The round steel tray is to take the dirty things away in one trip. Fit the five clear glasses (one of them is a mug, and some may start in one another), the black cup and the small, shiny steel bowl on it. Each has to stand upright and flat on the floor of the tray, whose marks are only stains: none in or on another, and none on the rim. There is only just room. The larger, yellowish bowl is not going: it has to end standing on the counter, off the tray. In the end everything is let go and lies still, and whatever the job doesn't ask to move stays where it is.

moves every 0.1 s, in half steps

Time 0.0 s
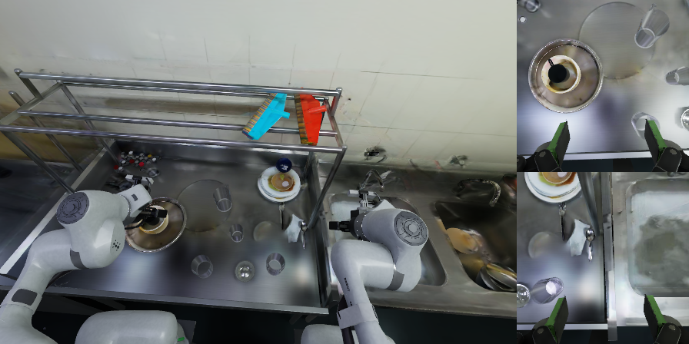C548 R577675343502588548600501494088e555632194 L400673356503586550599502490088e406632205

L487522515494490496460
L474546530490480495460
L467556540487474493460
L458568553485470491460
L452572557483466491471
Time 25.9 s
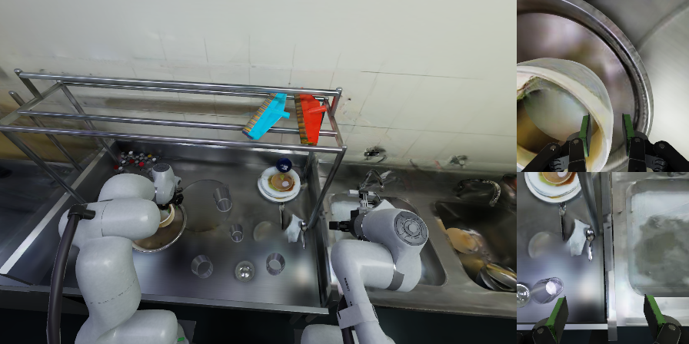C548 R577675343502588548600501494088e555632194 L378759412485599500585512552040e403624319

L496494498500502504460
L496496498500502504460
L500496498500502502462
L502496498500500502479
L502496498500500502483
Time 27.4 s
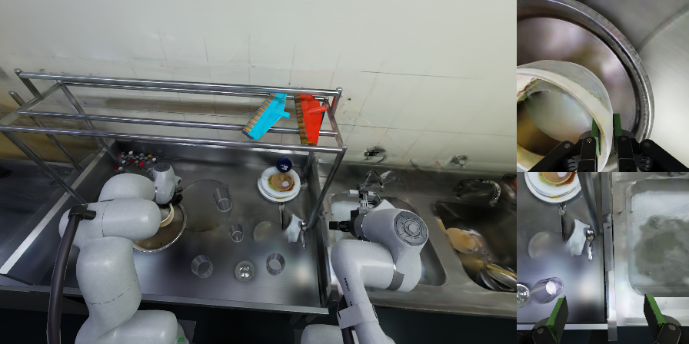C548 R577675343502588548600501494088e555632194 L377757413483599501585514552017e403623319

L501448490
L501462486
L503478484
L501490484
L501496486
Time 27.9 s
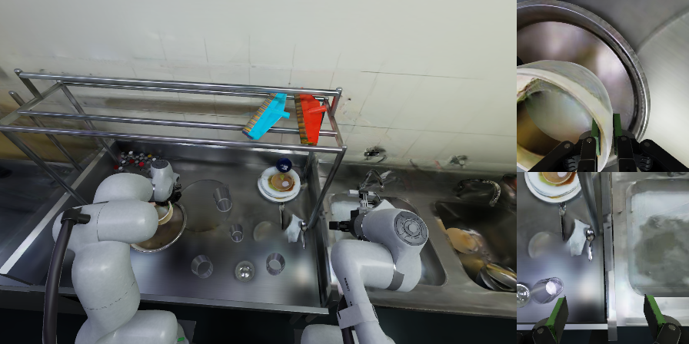C548 R577675343502588548600501494088e555632194 L377752413483599502584513552017e403621316

L501496488
L501494490
L502492494
L502494496
L502496498
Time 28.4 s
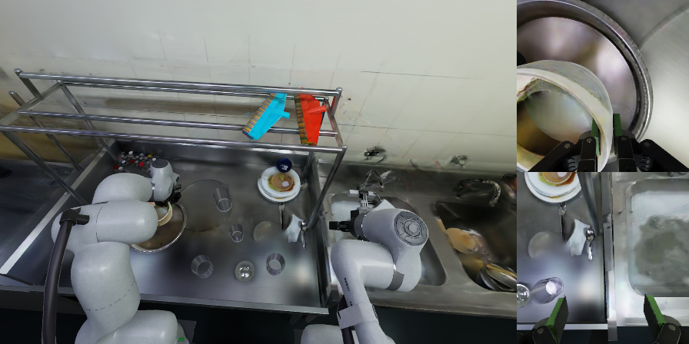C548 R577675343502588548600501494088e555632194 L377752411484599500585514552017e403620315

hold
hold
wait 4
L515478515502506500490
L530456528502512502490
L550448549502514502490
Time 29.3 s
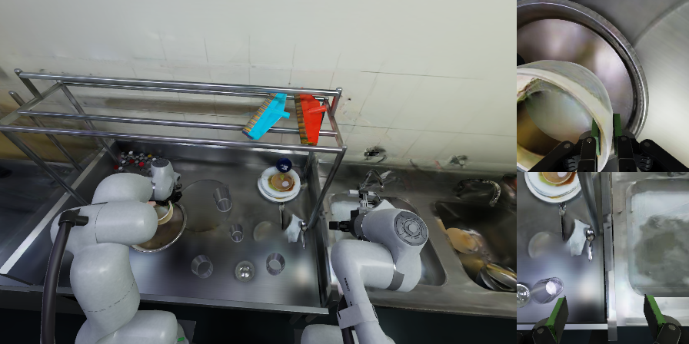C548 R577675343502588548600501494088e555632194 L379749413484599501586514549017e404620314

L561448564500514502490
L561458574500514502490
L560474582500514502490
L556490586498514502490
L552504589498512502490
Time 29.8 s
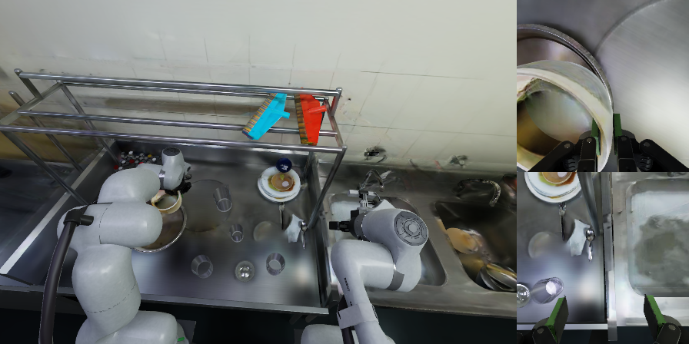C548 R577675343502588548600501494088e555632194 L392740422484599504590514541017e408620315

L555514594498512504490
L557518598498512504490
L555520598498512504490
L557522598498514502490
L555524600498514502490
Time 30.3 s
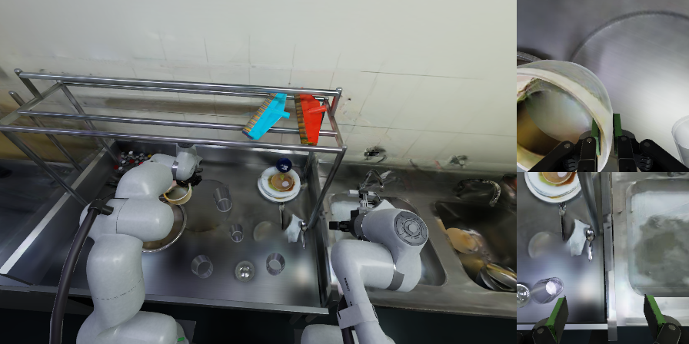C548 R577675343502588548600501494088e555632194 L404740435483598505593515533017e411627323

L553526597500512502490
L535526578500508502490
L531532568500508502490
L524534560498506502490
L522532557498506502490
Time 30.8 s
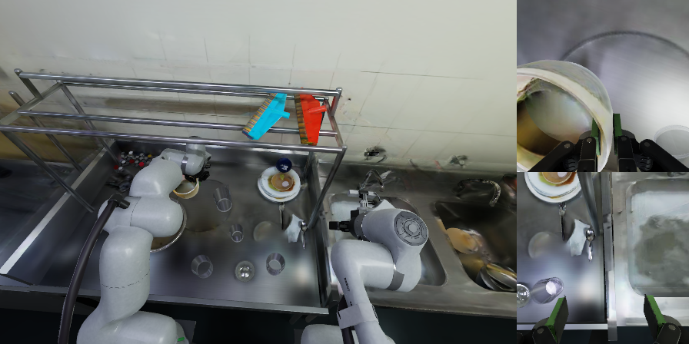C548 R577675343502588548600501494088e555632194 L411742445482598506595515528017e414635330

L522532553
L519530549
L515528543500504502490
L513528539
L510526535
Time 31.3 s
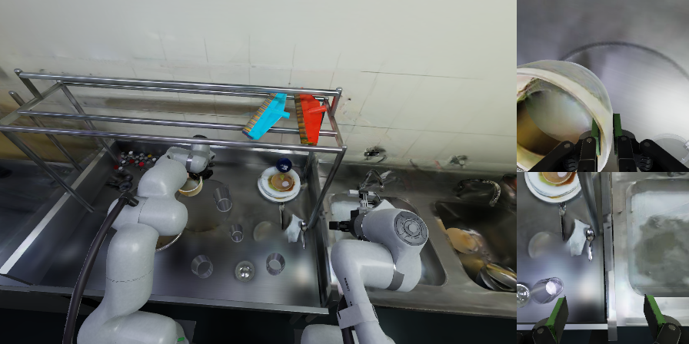C548 R577675343502588548600501494088e555632194 L415744450482598506595516526017e415640333

L510526533500504500490
L510526533
L508524530
L504522524
L501520520
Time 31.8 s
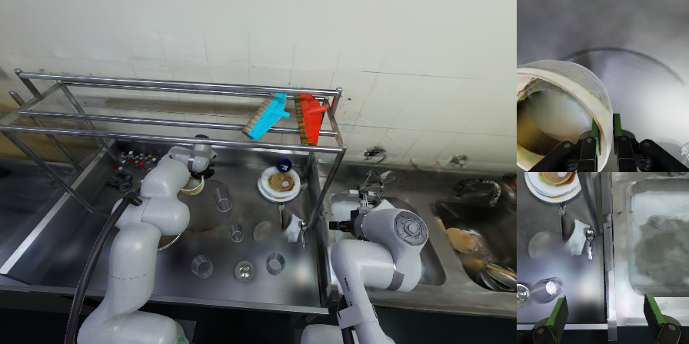C548 R577675343502588548600501494088e555632194 L416745453482598507596516524017e416643335

L501518518
L501518516
L501518516
L501518514
L499514512
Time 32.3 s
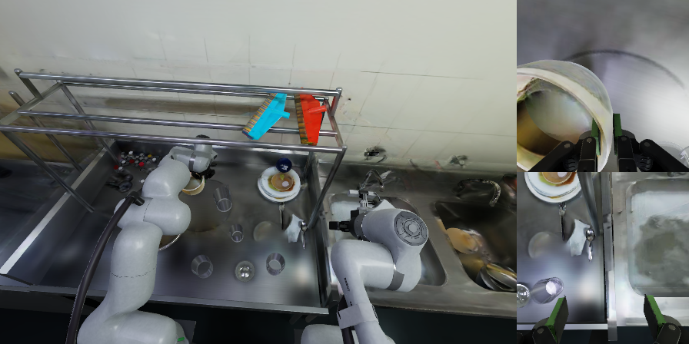C548 R577675343502588548600501494088e555632194 L417746454482598506596516524017e416645336

L499506508
L496500504
L498494500
L498494498
L498496496
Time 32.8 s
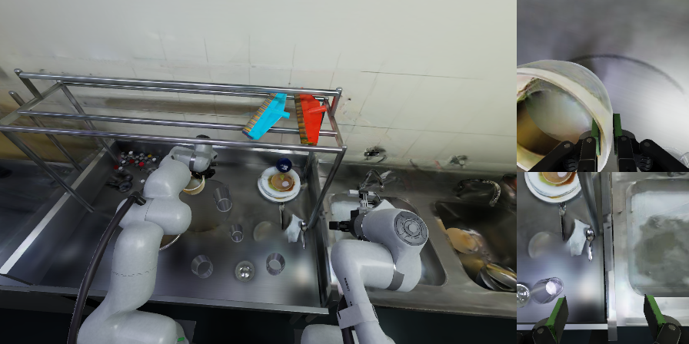C548 R577675343502588548600501494088e555632194 L416747456482598507596516524017e416647337

L500498494
L500498494
L502498494
L502498494
L500498494
L500498494
L500498494
L500498494
L500498494
L500498494
hold
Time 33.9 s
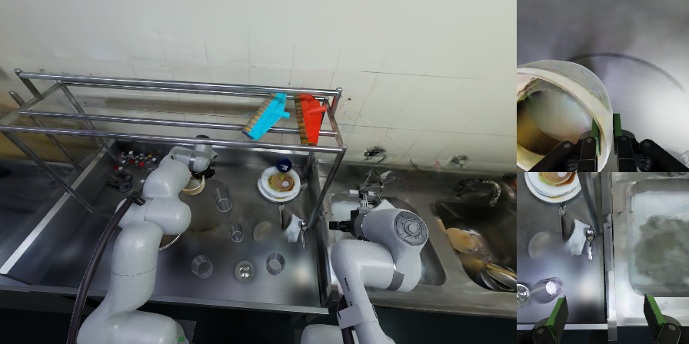C548 R577675343502588548600501494088e555632194 L416747455482598506596516524017e416646337

hold
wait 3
L500502504
L500506504
L502510502
L502516504
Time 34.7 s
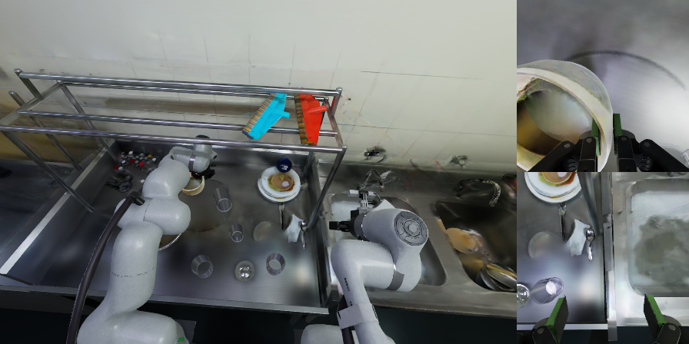C548 R577675343502588548600501494088e555632194 L416747454482598506596516524017e416646337

L502522506
L503524508
L503526512
L503530514
L501532516
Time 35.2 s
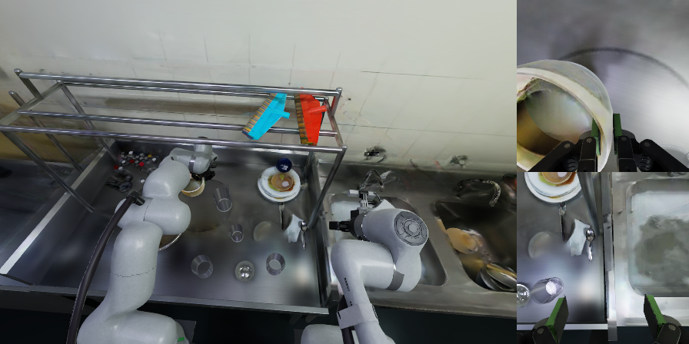C548 R577675343502588548600501494088e555632194 L416749453482598505596516524017e416646337

L501534516
L501534518
L501528518
L501524518
L501522518
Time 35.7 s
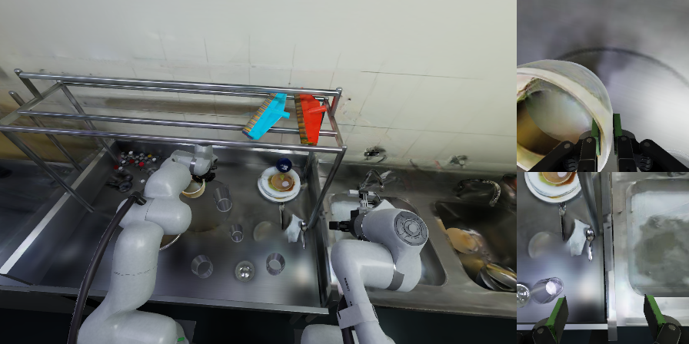C548 R577675343502588548600501494088e555632194 L416753453482598505596516523017e416647338

L501522518
L499520518
L499518518
L499516518
L499514518
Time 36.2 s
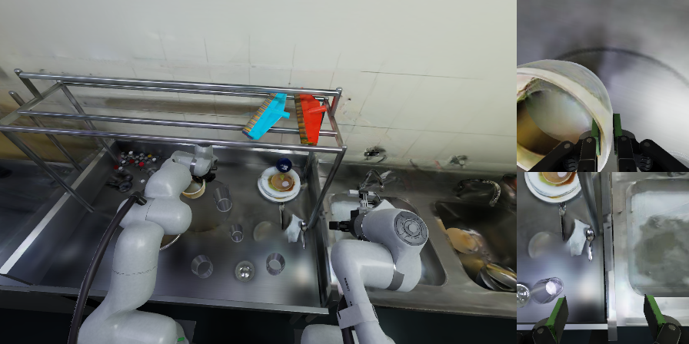C548 R577675343502588548600501494088e555632194 L416754453482598505596516523017e416648338

L499514518
L499512518
L499508516
L499504512
L499502508
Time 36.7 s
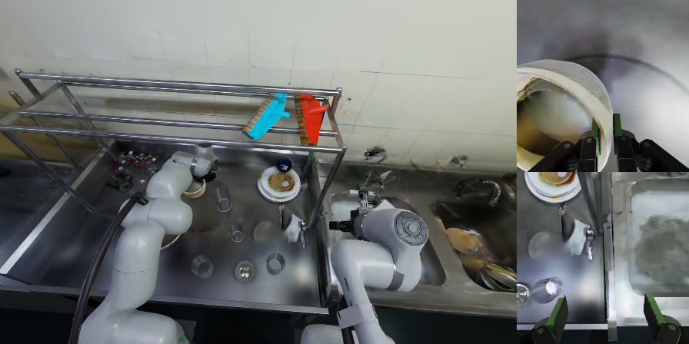C548 R577675343502588548600501494088e555632194 L416755455482598507596516523017e416650339

L500502502
hold
L500502496
L500502496
L500502496
L500502496
L502502496
L500502496
L500502496
L502502496
L502502496
L500502496
L500502496
L500502496
L500502496498500500515
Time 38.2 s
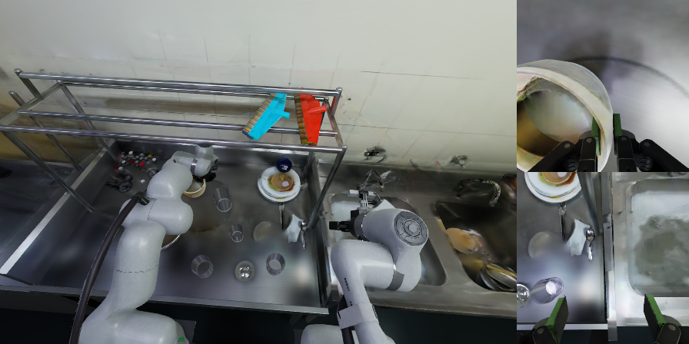C548 R577675343502588548600501494088e555632194 L416755456482598507596516524017e416650339

L500502496498500500515
L500502498498500500515
L502500500500500500507
L502498504
L502494506
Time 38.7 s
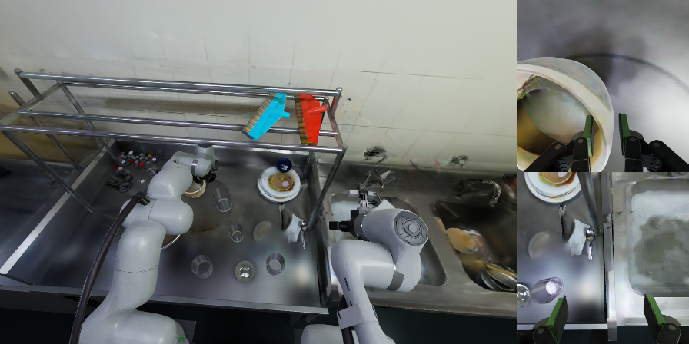C548 R577675343502588548600501494088e555632194 L416756455482598505596517524032e416651339

L502494506
L500496504
hold
hold
hold
L510452497
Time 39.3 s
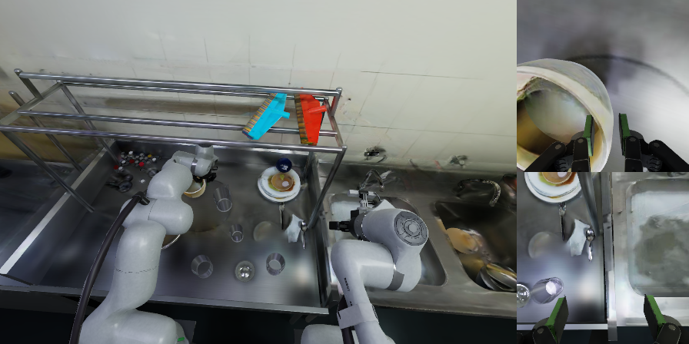C548 R577675343502588548600501494088e555632194 L416756455482598506596517524032e416651339

L520402495
L526366468502500494500
L528348438501502488500
L535364399501502480500
L547390364498502474500
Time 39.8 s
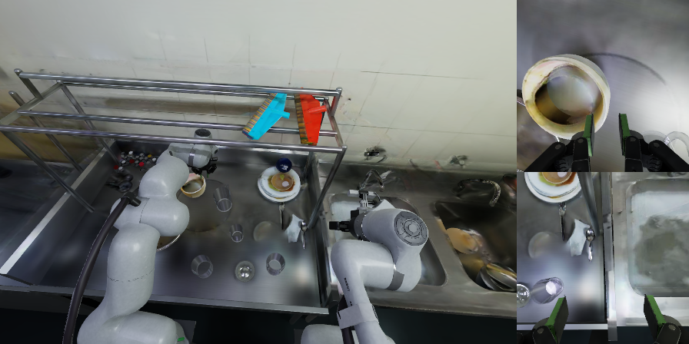C548 R577675343502588548600501494088e555632194 L420734453484598510596513525032e416639332

L540436379496502478500
L544474383498504478500
L549504390500506478500
L553520394500504478500
L546516409501504480500
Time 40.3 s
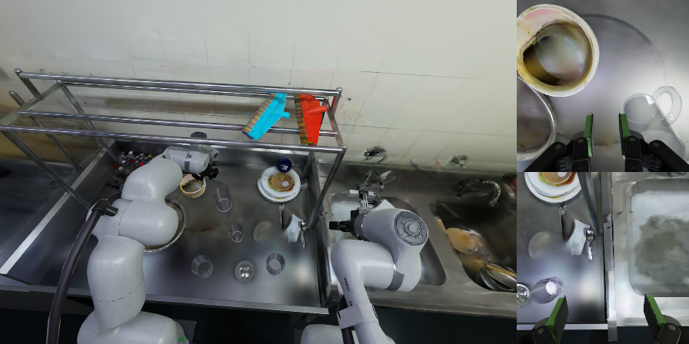C548 R577675343502588548600501494088e555632194 L428730437493599509597505524032e415625320

L540512419501504482500
L535506429503504484500
L532506436503504484500
L528506440503504486500
L524504446501504488500
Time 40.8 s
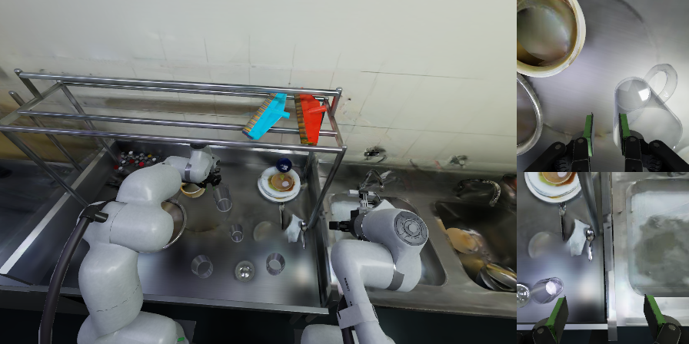C548 R577675343502588548600501494088e555632194 L433732429497599510597500524032e415620315

L521500452501504488500
L519498459501502488500
L517496463501502488500
L517496463503504488500
L517498463503504488500
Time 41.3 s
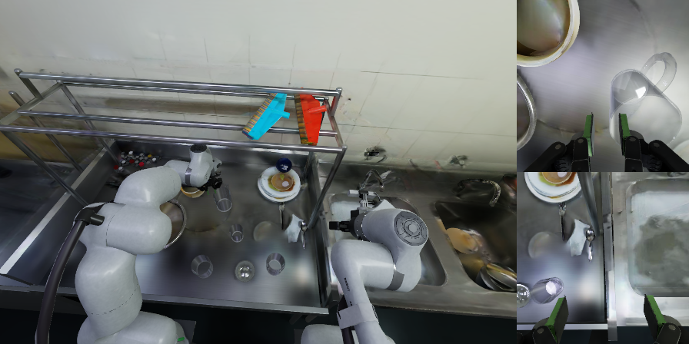C548 R577675343502588548600501494088e555632194 L435734425499600510597498524032e415619313

L516496465501504490500
L510494469501504492500
L508490475501504492500
L507490479501504492500
L507490479501504492500
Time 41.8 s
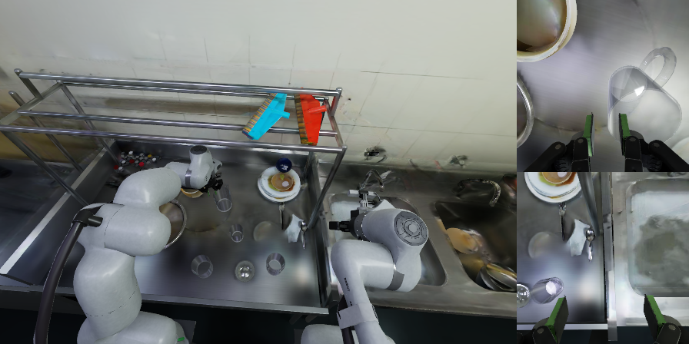C548 R577675343502588548600501494088e555632194 L436735423501599510597497523032e415618311

L507492479501504492500
L505492482502502494500
L503492486
L501496492
hold
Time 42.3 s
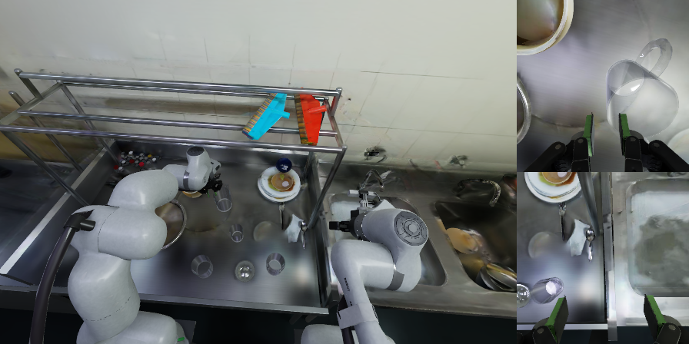C548 R577675343502588548600501494088e555632194 L437733420504599511597494522032e414616309

hold
L502504504
L500502506
L500502506
L500502506
L500502506
L500502506
L500502506
L500502506
L500502506
L500502506
L500502506
L500504504
L500504504
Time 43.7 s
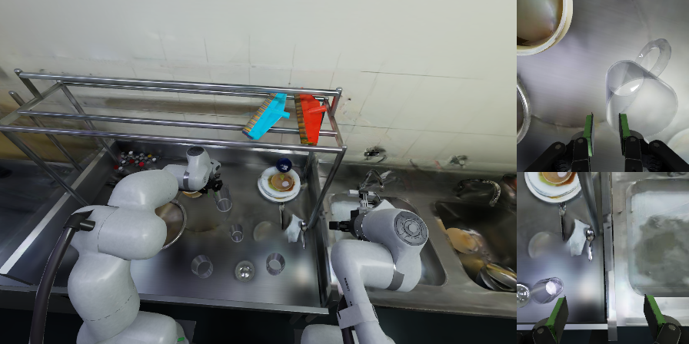C548 R577675343502588548600501494088e555632194 L437733421504599511597494522032e414616309

hold
hold
hold
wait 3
L504528502
L508558503
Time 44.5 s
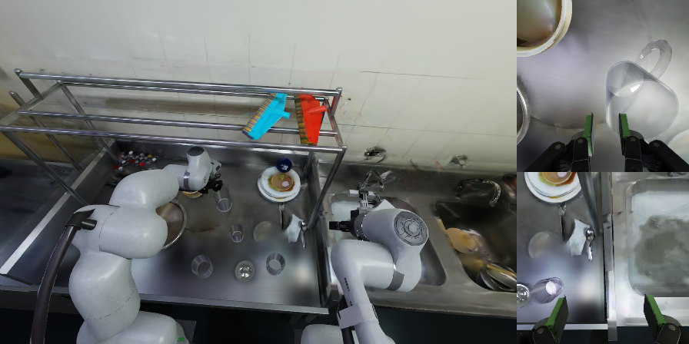C548 R577675343502588548600501494088e555632194 L437734421504599511597494522032e414617309

L508566505
L508564505
L508552505
L508530505
L506514504
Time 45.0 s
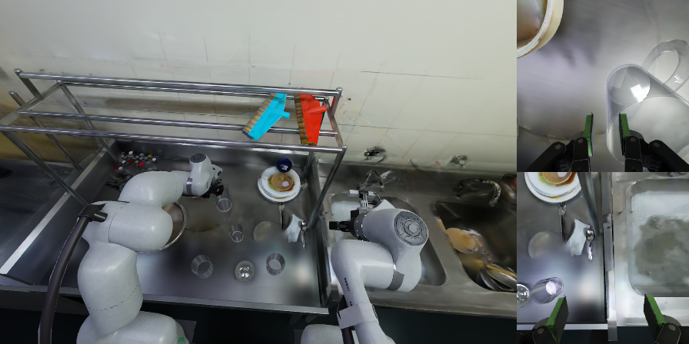C548 R577675343502588548600501494088e555632194 L438745422504599510597494522032e415621315

L506502504
L506498502
L506498502
L506498502
L506500500502500500468
L502500500502500500468
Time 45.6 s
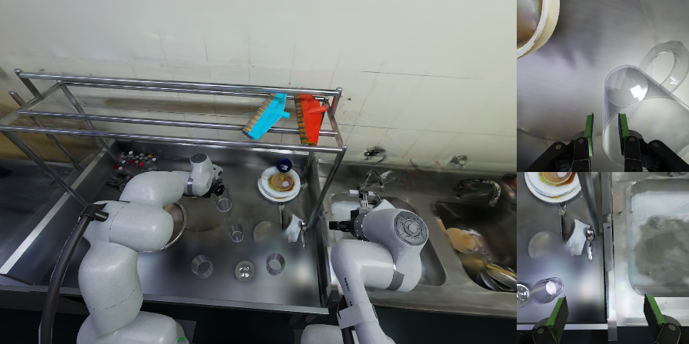C548 R577675343502588548600501494088e555632194 L439745422505599511597493522031e415621315

L500500498502500500470
L498502498500500500486
L498500498500500500492
L498500498500500500492
L498500498500500500492
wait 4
L498468494
L499436490
L471428482
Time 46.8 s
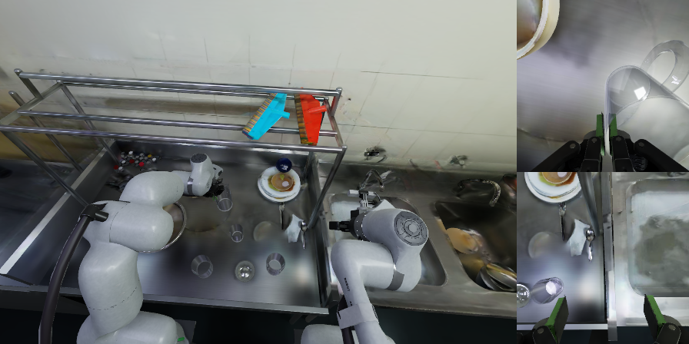C548 R577675343502588548600501494088e555632194 L439745422505599511597493522008e415621315

L444422472
L419424464
L429438465
L429442461
L431442459
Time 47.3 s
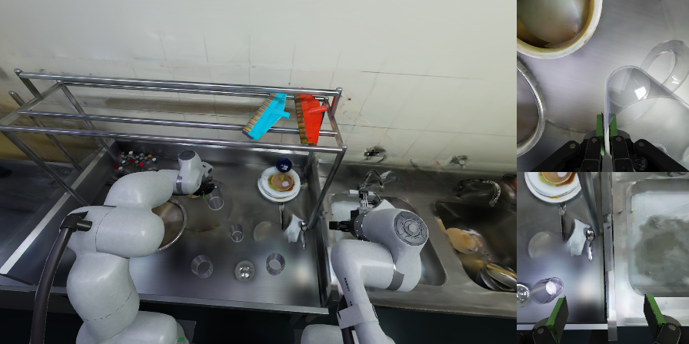C548 R577675343502588548600501494088e555632194 L426737419503599512597495523008e411616309

L425440457
L441444464
L437442462
L433442463
L425442461
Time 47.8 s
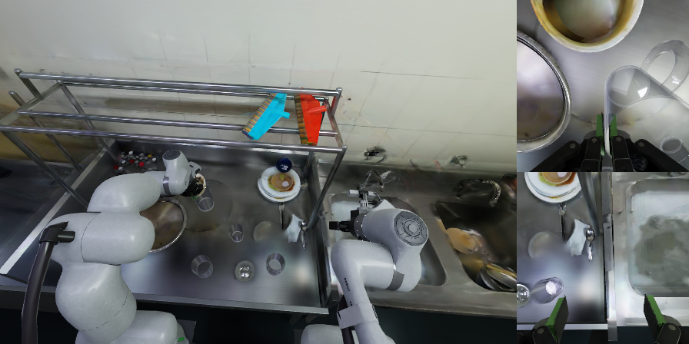C548 R577675343502588548600501494088e555632194 L412733415503599511597495523008e408613303

L440446466
L436450468
L432452471
L422454469
L438456474
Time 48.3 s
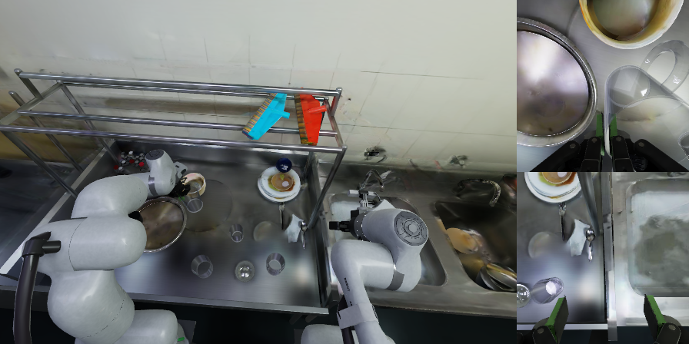C548 R577675343502588548600501494088e555632194 L398730411503599511597495523008e405611299

L434460479
L432462481
L423466481
L437466484
L433470489
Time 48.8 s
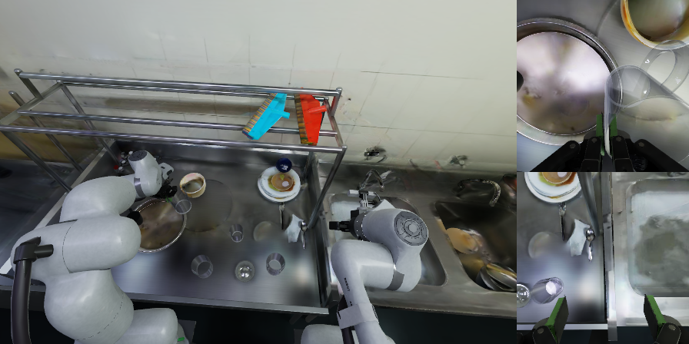C548 R577675343502588548600501494088e555632194 L384729408502599511597495523008e403610297

L431472495
L424476497
L438476502
L432482509
L429488517
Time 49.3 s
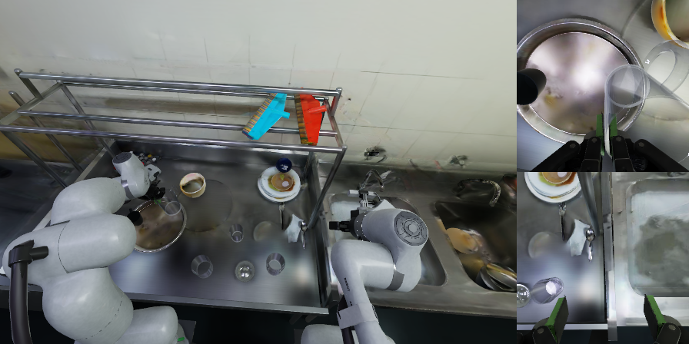C548 R577675343502588548600501494088e555632194 L369729406502599511597495523008e400611297

L417494524
L433494523
L428496525
L426498527
L422496528
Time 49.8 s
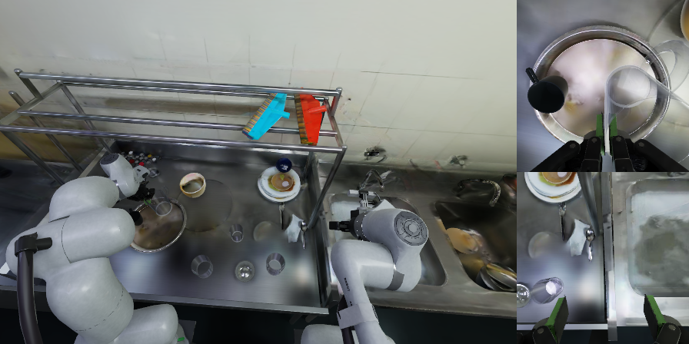C548 R577675343502588548600501494088e555632194 L355732407502599511597495523008e396613302

L432494527
L440492524
L450490524
L456488523500504494492
L461486521502504494492
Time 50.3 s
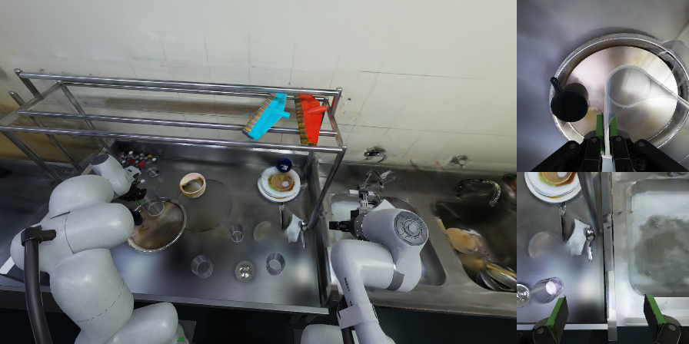C548 R577675343502588548600501494088e555632194 L344734408502599511597496523008e392616307

L467484520502502494492
L473484518502502494492
L477482518500504494492
L481482517500504494492
L481482517502504494492
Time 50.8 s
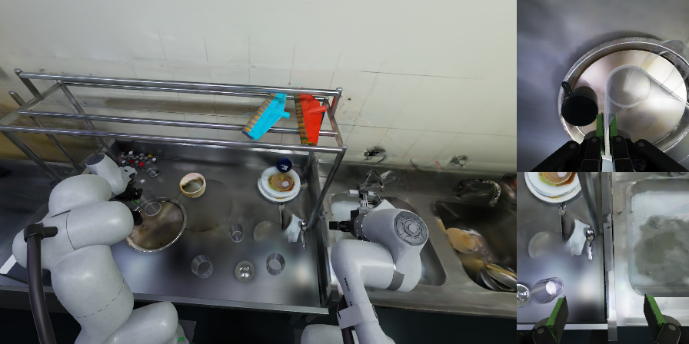C548 R577675343502588548600501494088e555632194 L339735409502599511597496524008e390618309

L479482515502504494492
L483482515502504494492
L489482513502504494492
L495480514502504494492
L499478514502504494492
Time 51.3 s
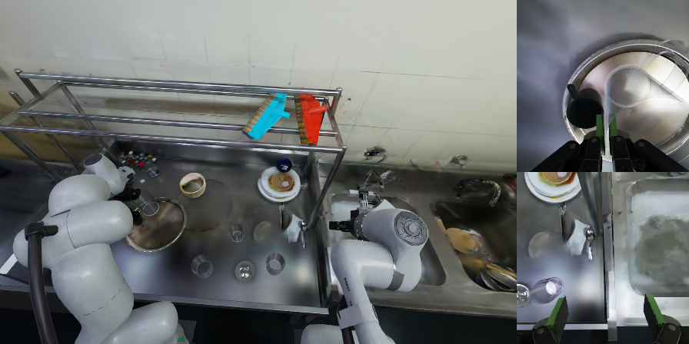C548 R577675343502588548600501494088e555632194 L337736409502599511597496523008e389619310

L501478514502502494492
L501478514502502494492
L499480512
L499488508
L500496504
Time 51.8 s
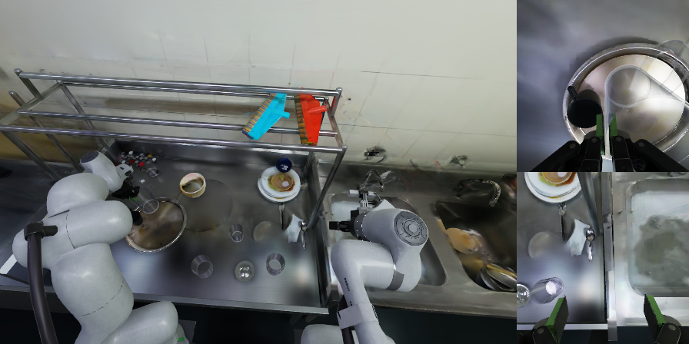C548 R577675343502588548600501494088e555632194 L336733411504599512597493522008e389619310

hold
L504504500
L502504500
hold
hold
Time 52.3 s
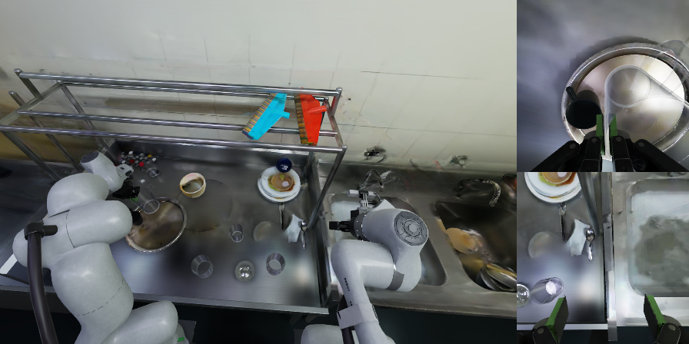C548 R577675343502588548600501494088e555632194 L336733411505599511597493522008e388619310

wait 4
L500504498
L498510496
L496516496
L494520494
L494524494
L494524494
L494524496
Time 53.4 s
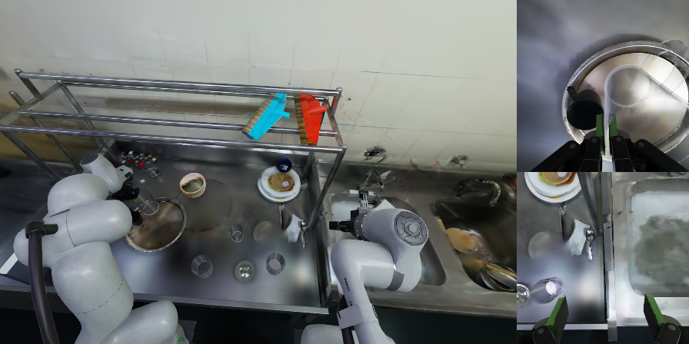C548 R577675343502588548600501494088e555632194 L335736410505599510597492523008e388620311

L494522498
L496522498
L498522500
L500524500
L500524500
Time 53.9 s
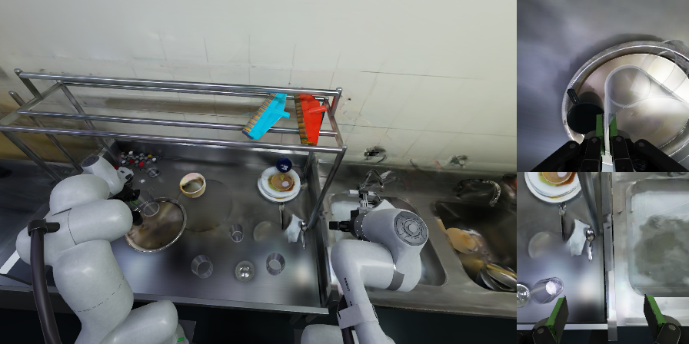C548 R577675343502588548600501494088e555632194 L335739410505599510597492523008e387621312

L500526500
L500526500
L500526500
L500526500
L500518500
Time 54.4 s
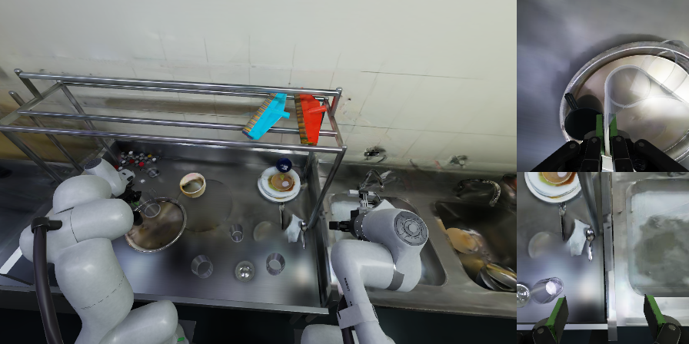C548 R577675343502588548600501494088e555632194 L335743410505599510597492523008e386623314

L500516498
L500514498
L500514498
L500514498
L500512498
